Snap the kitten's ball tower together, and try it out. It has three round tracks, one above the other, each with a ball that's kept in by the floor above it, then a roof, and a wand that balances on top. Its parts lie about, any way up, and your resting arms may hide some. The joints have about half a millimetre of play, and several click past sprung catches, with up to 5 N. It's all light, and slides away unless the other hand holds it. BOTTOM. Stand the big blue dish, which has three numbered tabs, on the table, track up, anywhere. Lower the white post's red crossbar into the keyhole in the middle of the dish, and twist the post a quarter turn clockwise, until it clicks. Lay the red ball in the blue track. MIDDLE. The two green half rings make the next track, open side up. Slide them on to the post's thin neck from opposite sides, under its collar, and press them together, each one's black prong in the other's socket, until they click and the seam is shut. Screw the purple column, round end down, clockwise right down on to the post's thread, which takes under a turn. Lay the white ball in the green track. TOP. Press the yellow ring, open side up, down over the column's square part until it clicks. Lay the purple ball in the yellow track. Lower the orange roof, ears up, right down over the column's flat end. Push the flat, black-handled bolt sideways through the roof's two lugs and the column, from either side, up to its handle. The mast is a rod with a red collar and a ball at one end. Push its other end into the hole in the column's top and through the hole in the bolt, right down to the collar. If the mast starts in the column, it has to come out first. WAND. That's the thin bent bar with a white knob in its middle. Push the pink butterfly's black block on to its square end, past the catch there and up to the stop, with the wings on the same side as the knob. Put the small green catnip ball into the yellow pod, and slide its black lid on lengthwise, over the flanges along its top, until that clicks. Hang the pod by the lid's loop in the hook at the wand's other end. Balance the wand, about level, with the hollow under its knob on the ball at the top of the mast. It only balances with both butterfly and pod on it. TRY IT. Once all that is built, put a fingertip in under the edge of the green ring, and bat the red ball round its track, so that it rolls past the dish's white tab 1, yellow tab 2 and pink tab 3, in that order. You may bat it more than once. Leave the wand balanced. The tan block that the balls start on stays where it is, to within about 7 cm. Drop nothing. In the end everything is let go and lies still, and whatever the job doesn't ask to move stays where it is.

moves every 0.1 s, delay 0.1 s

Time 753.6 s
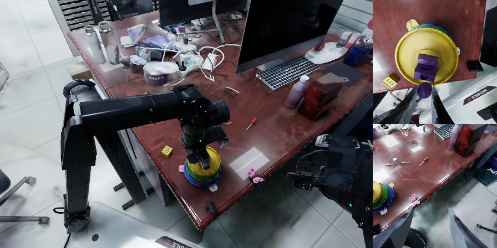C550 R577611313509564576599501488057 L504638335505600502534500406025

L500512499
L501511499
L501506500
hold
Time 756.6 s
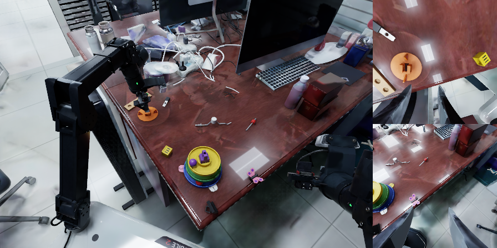C550 R577611313509564576599501488057 L457639398521598501522496403045

L488524532505505495500
L493528526504504496500
L500518514502503497500
L503507505501503497500
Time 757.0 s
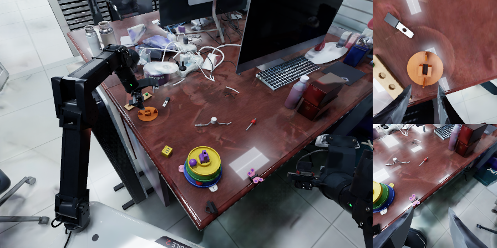C550 R577611313509564576599501488057 L452649408524597505519500402045

L503499500
L503499499
L503498499
L503498499
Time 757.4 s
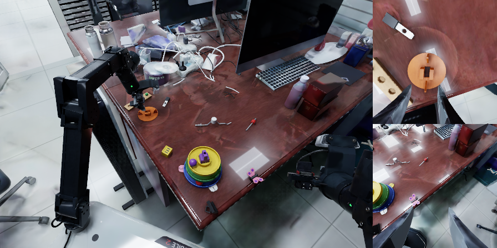C550 R577611313509564576599501488057 L452649408525597505518500402045

L503497499
L503497499
L503497499
L503497499
L503497499
L503497499
L503497499
L503497499
L502498499
L501498499
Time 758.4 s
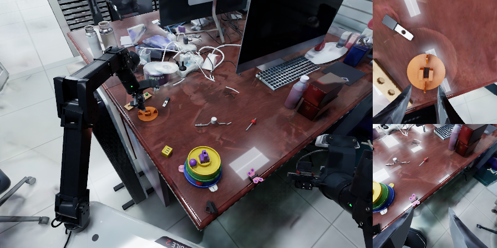C550 R577611313509564576599501488057 L453649408526596504517500401045

hold
hold
L502507501
L504514502
L504517503
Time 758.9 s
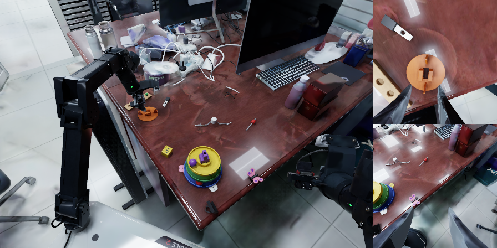C550 R577611313509564576599501488057 L453651408526596505517500401045

L503516503500499500500
L503515502
L503513501
L502512501
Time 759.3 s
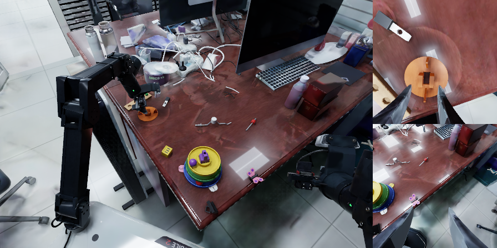C550 R577611313509564576599501488057 L454655409527596505517501401045

L502511501
L502512501
L502512501
L501509501
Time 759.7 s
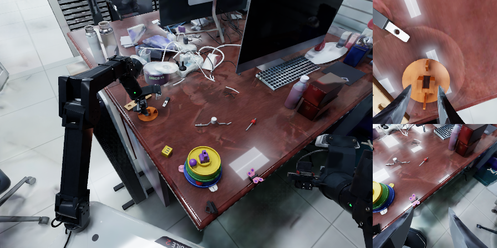C550 R577611313509564576599501488057 L455658409527596505517501401045

L500506500
L500504500
L500504500
L500503500
L500503500
L500503500
L500503500
L500502500
L500502500
L500502500
L500502500
L500502500
hold
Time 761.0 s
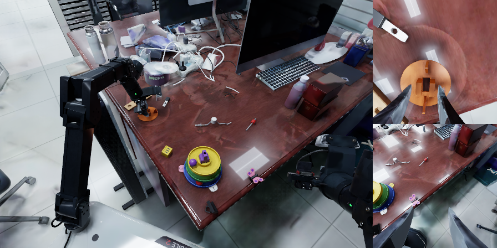C550 R577611313509564576599501488057 L455659409526596505517500401045

hold
L500501500500499500460
L500501500500499500460
L500500500500500500468
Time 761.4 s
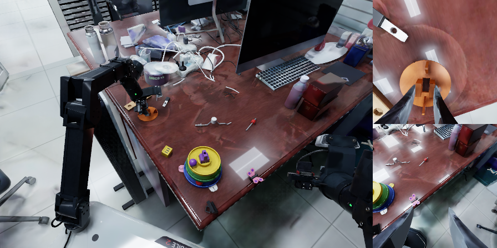C550 R577611313509564576599501488057 L455659409526596505518500402030

L500500500500500500471
L500501500500500500471
L500501500500500500471
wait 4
L504486494
L509472488
L517465478502497500490
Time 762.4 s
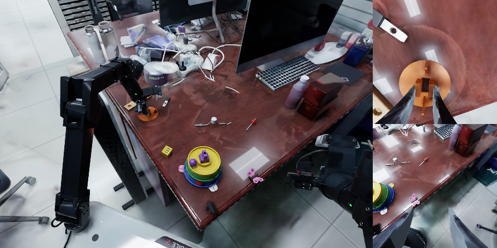C550 R577611313509564576599501488057 L456657407526596504518499402030

L521463473504493500490
L527468468507485498490
L530473466510479496490
L535473463512473491490
